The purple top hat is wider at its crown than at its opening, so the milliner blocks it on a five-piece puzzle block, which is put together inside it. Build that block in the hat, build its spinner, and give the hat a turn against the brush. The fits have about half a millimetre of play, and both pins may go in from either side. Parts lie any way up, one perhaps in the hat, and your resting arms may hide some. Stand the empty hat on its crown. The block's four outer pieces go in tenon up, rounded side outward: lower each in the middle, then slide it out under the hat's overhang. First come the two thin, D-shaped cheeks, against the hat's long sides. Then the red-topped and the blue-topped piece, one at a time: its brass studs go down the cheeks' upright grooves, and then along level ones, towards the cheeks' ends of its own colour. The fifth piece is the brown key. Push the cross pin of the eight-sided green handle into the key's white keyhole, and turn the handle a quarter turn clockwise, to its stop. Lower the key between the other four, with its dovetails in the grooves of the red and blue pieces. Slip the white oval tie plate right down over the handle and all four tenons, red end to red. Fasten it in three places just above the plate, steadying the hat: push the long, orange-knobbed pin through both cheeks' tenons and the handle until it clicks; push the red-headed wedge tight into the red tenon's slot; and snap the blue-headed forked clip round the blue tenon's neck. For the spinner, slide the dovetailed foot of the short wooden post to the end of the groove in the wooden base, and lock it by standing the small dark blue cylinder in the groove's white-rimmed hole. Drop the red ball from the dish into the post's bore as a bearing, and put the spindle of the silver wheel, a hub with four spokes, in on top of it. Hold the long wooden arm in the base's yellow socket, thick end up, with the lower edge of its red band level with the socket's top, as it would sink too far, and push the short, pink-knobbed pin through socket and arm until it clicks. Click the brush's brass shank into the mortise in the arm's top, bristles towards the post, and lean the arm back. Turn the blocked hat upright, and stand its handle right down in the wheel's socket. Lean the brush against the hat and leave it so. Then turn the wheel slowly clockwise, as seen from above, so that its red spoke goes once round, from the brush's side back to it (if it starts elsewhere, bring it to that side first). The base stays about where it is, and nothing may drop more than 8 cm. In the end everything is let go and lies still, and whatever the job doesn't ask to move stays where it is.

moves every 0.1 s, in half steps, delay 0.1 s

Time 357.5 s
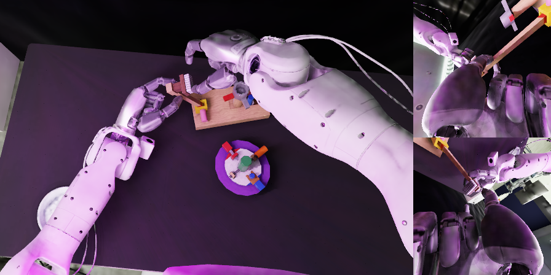C576 R493673326452587489517496402052e571607248 L481697325596500526474504596008e413680218

L494504501
L496502500
hold
hold
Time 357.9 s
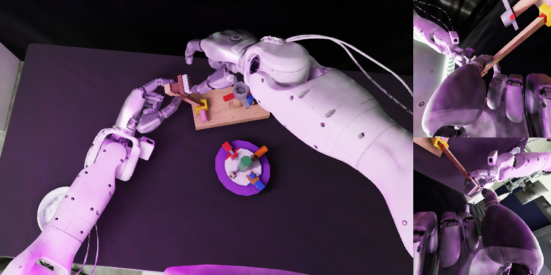C576 R493673326452587489517496402052e571607248 L480697325596498527474504596008e414680218

hold
L498502500500500500518
L498502500500500500518
L500500500498500500512
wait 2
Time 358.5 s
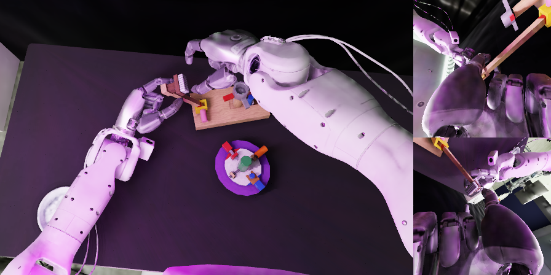C576 R493673326452587489517496402053e571607248 L480697325596498526474504596020e413680217

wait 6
L475502495e489496493
L434502485e467486477
L430500481e463484476
L465500490e481490488
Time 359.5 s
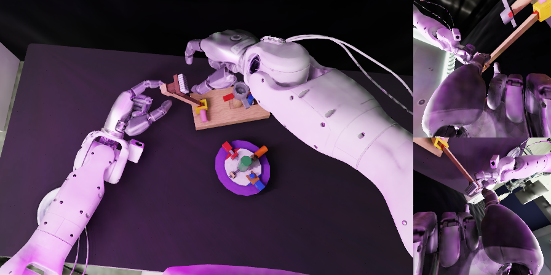C576 R493673326452587489517496402053e571607248 L470697323596498527473504596020e410679215

L494500497
L500500498
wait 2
R498488500e500494498
R496468498e499482494
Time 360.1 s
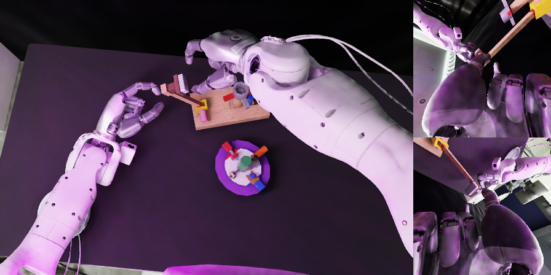C576 R492672326452587489517496402053e571606248 L469697322596498527473504596020e408678214

R496464498e499480494
R498482498e500490496
hold
hold
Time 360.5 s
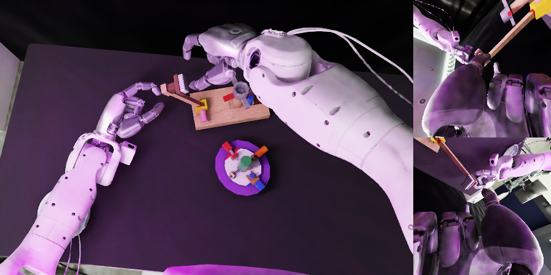C576 R492667326452587489517496402053e571604247 L469697322596498527474504596020e408678214

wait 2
R498504498498500502500e500504500
R491510489493502507500e502510502
R483520476483502512500e506518503
R476528462476502519500e511528505
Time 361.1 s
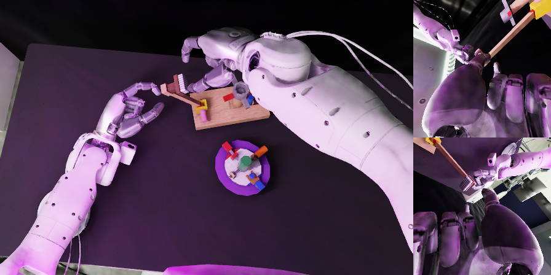C576 R490669324448584484516491402053e572606247 L469697322596498526474504596020e408678214

R469534451469504526500e515536506
R462536444461506530500e517546506
R459534434456506535500e521554506
R458530428450508540500e524560501
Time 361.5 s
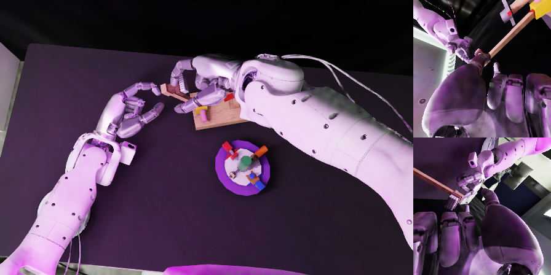C576 R483676313432566468516471406053e574614248 L469697322596498526474504596020e408678214

R458522428444510542500e524566499
R460512428438512545500e526570495
R466504429435514549500e529574489
R475496436433514550500e528578483
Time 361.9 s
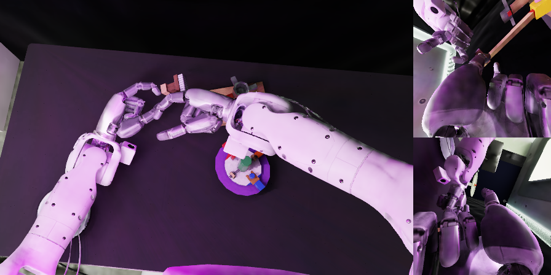C576 R474679298414522455524440424053e580628248 L469697322596498526474504596020e408678214

R484488445431514552500e530580477
R493482456429516552500e529582471
R505480467427518552500e530580463
R518482478427520552500e529578457
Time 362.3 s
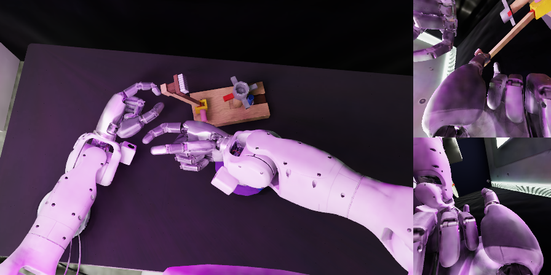C576 R471675287411465469545421458053e586645242 L469697322596498526474504596020e408678214

R531486489427520552500e529574451
R544492499427522552500e528570445
R553502504429522550500e528566439
R561512507433522548500e527560435
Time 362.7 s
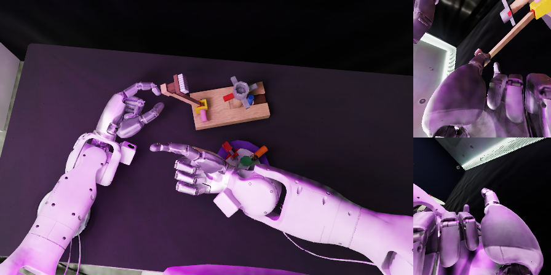C576 R480672286436426520575434494053e593662230 L469697322596498526474504596020e408678214

R567522509435522545500e525552433
R569530507436522543500e523544433
R571538504438522543500e523538433
R572544500444522540500e521532433
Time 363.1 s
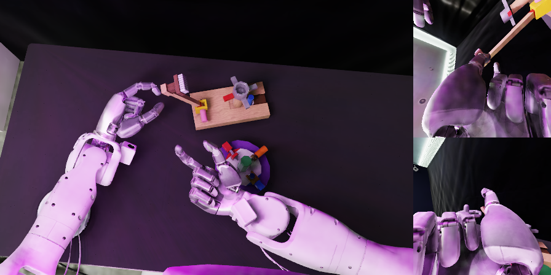C576 R493677288464428559591459505053e598671217 L469697322596498526474504596020e408678214

R570548494448522536500e519524434
R567550491451520531500e519518438
R561550487455520529500e518514442
R555548484459518527500e514510448
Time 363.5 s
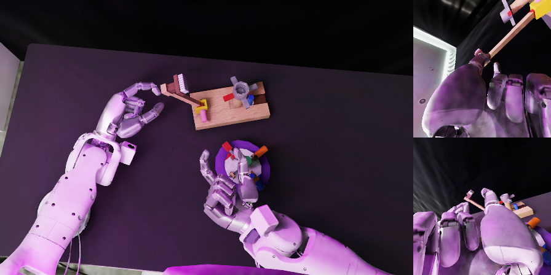C576 R509689286495455589599489500053e602676203 L469697322596498526474504596020e408678214

R548544483464516522500e513506452
R542538481470514519500e512502459
R534534482474512517500e510500467
R527526485481508512500e507500473
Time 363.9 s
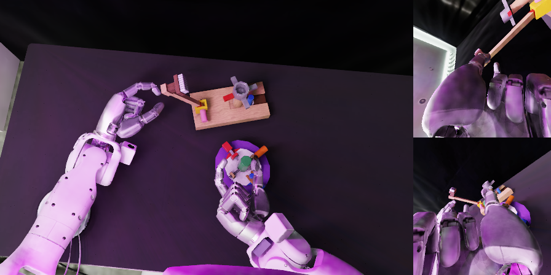C576 R517697283509476597600501491053e604677194 L469697322596498526474504596020e408678214

R519518488487506507500e506500481
R509510493492504505500e503500490
R504504498e500500496
hold
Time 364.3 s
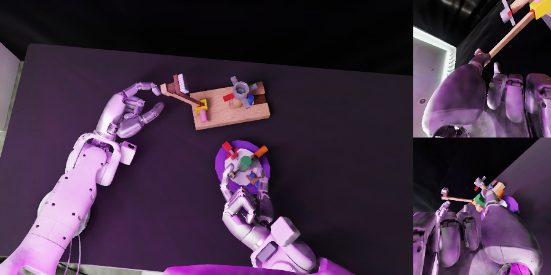C576 R521700281513484598599506487053e605677191 L469697322596498526474504596020e408678214

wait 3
R500512500e496504500
R500536502e490510499
R500542500e488510499
R498520498e494506499
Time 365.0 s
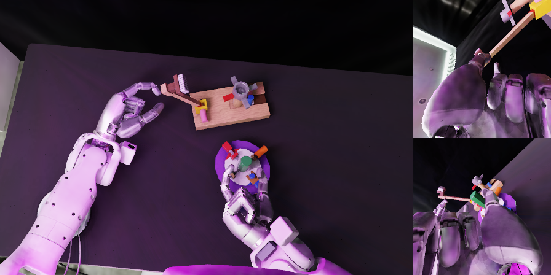C576 R521706281514485598599506487053e604678191 L469697322596498526474504596020e408678214

hold
hold
hold
hold
R500504504500500500486
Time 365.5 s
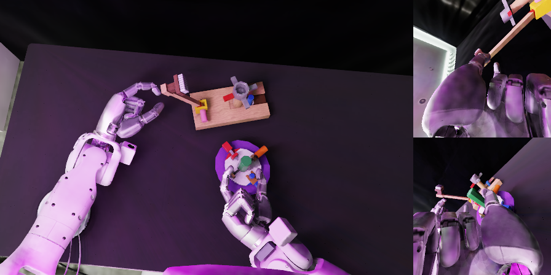C576 R521706281514485598599506487053e603679191 L469697322596498526474504596020e408678214

R501506508500500500486
R501506510500500500494
R501506508
R499506508
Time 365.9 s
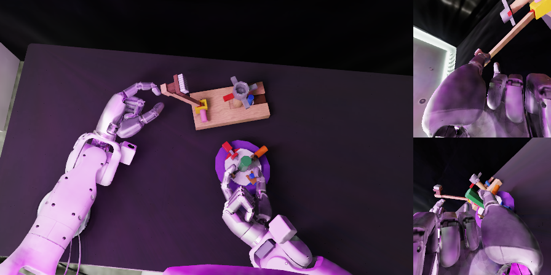C576 R521708282514484598599506487041e603679191 L469697322596498526474504596020e408678214

R499504508
R500502504
R500504504
R501504506
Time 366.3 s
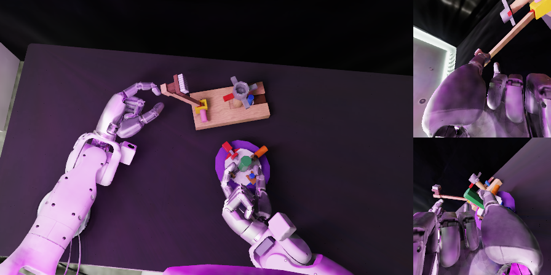C576 R521708284514484598599506487041e602680192 L469697322596498526474504596020e408678214

R501504506
R501504506
R500504504
R500504504
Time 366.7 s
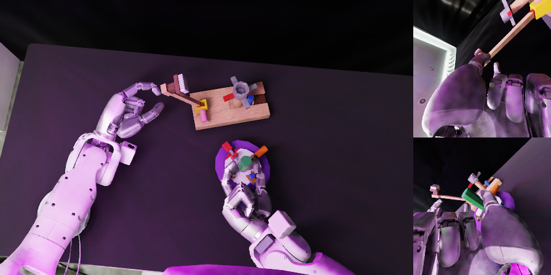C576 R521709285514484598599506487041e602680192 L469697322596498526474504596020e408678214

R499504506
R499504506
R501504506
R500504504
